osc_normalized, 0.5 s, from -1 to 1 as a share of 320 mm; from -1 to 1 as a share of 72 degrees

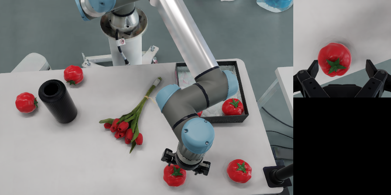R 590 527 90, 1 1 -100, -9 100 1, 88. Camera 834 496 973, -44 -19 -88, -41 91 1

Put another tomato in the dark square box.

[0.021, -0.017, -0.003, 0.000, 0.005, -0.020, -1.00]
